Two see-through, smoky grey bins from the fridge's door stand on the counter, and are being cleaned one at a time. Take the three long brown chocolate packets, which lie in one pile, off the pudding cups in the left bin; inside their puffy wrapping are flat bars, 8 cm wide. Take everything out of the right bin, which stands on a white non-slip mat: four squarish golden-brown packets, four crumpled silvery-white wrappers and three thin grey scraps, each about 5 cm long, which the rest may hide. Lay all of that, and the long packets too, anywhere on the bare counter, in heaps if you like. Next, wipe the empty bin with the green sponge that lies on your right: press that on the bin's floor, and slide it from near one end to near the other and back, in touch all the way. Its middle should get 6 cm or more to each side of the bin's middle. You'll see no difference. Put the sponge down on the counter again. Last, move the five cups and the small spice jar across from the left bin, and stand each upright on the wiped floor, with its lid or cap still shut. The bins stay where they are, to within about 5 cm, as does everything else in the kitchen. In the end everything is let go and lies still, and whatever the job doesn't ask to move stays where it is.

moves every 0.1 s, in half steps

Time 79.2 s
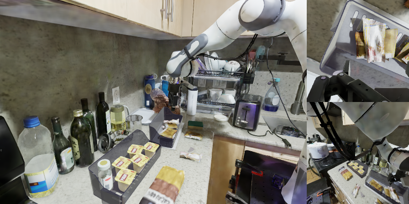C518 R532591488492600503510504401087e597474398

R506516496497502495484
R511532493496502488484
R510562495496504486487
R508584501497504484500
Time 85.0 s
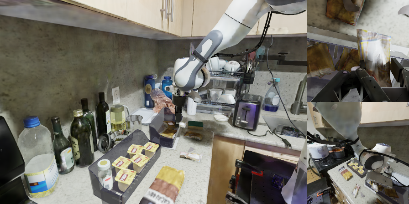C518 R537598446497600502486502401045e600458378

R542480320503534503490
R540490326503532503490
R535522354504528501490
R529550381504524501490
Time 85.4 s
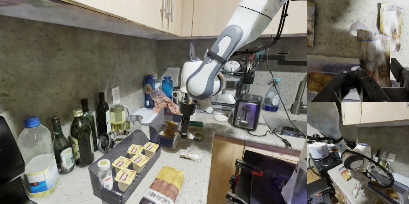C518 R541601421496600503474502404045e603453367

R518568426504518501490
R509576459502514501490
R502568486500510500490
R497560501501506498490
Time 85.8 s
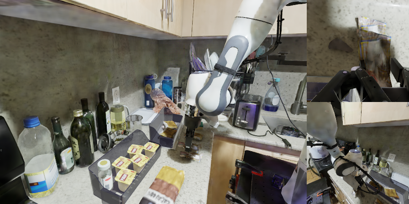C518 R545611411495600503469501405045e600454369

R498544506499504496490
R498532506499504496490
R499520502498504493490
R504514501497504491490
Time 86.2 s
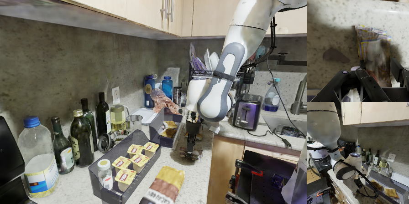C518 R547616410497600501468500405045e597457372

R501506503498504493518
R498502506498504493518
R497500509500504494518
R496498511500504494511
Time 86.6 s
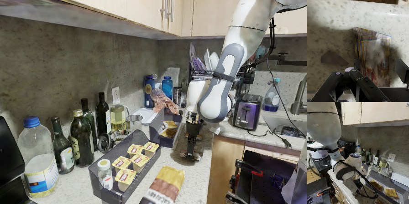C518 R547617409498600500468499405061e597457373

R494498511500504494500
R494498511500504494500
R494498511
R496500507
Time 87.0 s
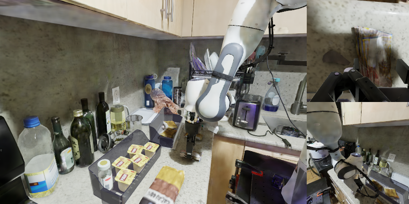C518 R547616410500600500467500406062e597457373

R499502504
hold
hold
hold
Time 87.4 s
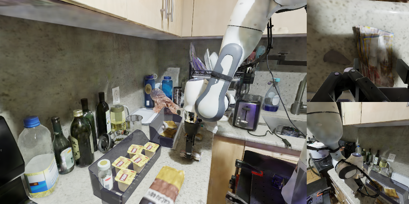C518 R547617410501600500466500406062e596457373

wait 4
R501480498
R503464497
R505422497498498499525
R506386494497498497525
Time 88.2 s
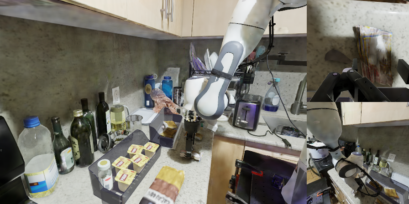C518 R547614410502600499466500406070e598456370

R495362515498494499522
R486354537499490502513
R464382579500484506500
R443416610501478509500
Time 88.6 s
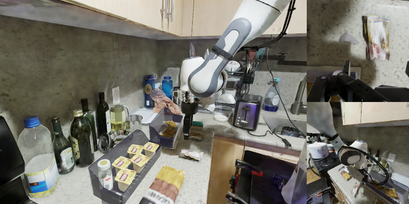C518 R543595417502600501470501405087e606450361

R427456634501474511500
R416486647499472510500
R413508648497474509500
R413520644497474509500
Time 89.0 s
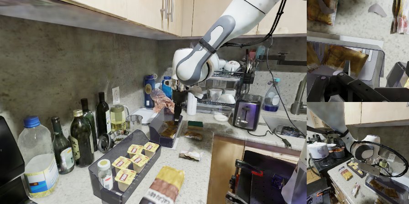C518 R532588437497600504481503402087e602454368

R423522626498478508500
R431520608498480508500
R446514581496484505500
R459508562496486505500
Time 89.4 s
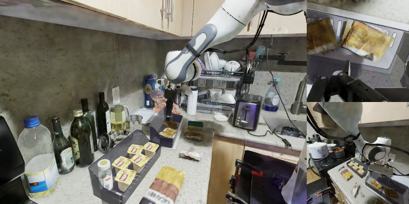C518 R523590452494600504488503401087e596460379

R471504543499488504500
R479500531499490504500
R487500519499492504500
R494500511497494503500
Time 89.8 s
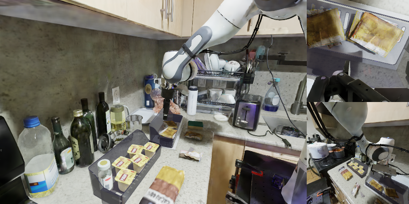C518 R520591456493600504490503401087e594463382

R498500508497494503500
R498500506497494503500
R499500504497494503500
R499502504497494503500
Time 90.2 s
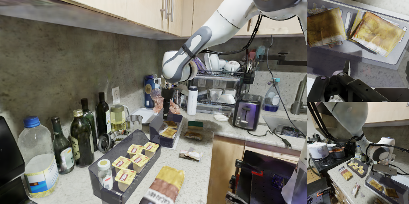C518 R520591457493600504491504400087e594463382

hold
R496500499
R495500496
R495500496
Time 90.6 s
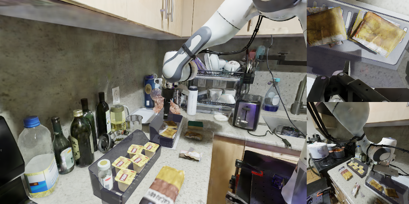C518 R520591457492600503493502400087e595463383

R497500497
hold
hold
hold
hold
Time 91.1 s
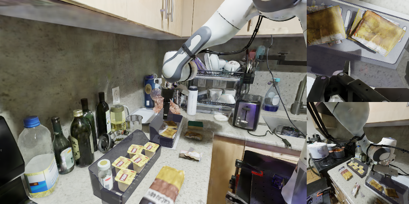C518 R520591457492600503493502400087e595463383

R510512495499498496486
R518526489496494492486
R528554484496490488490
R538578481494486485500
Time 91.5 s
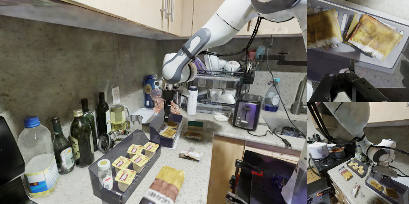C518 R522595455494600499495499400073e594464385

R532586492498486487500
R525584500501488492500
R516566509506492496500
R505550516507496498500
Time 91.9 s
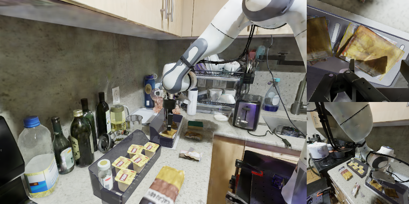C518 R525606452499600496500496400074e592468389

R506534513507498498500
R508524509506498496500
R508514509505498497500
R507508511507498498500
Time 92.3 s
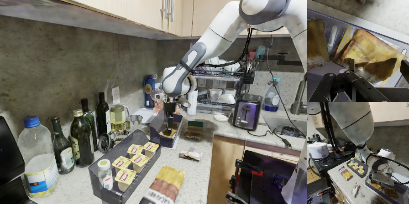C518 R526610452500600495500495400074e591470390

R504504512507498498500
R504502514507498498500
R504502514507498498500
R504502514507498498500
R503502511507498498500
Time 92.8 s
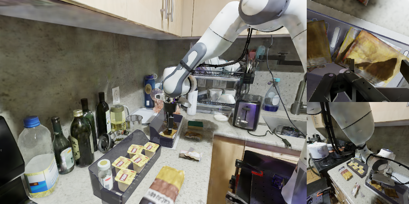C518 R526610453500600496501496400074e591470390

R500502506
hold
R497502497
hold
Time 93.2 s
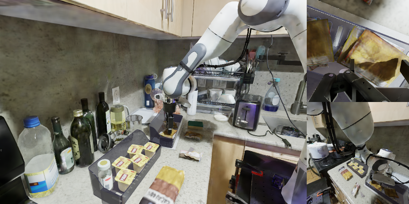C518 R526610454501600498502498400074e590471390

hold
hold
hold
hold
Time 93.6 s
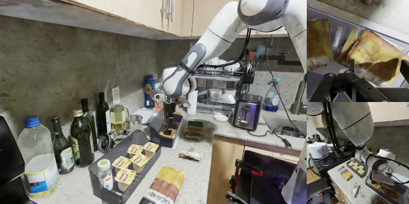C518 R526610454501600498501498400074e590471390

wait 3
R500504500
R499510502501500503500
R503522497500500500500
R509532492498500499500
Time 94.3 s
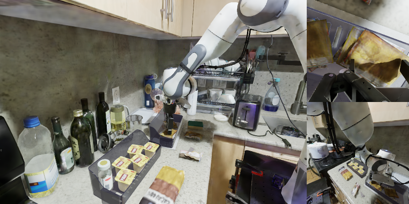C518 R526611454500600499501499400074e590471390

R512536489495500496500
R513538485495500496500
R516538484493500496500
R516540482493500496500
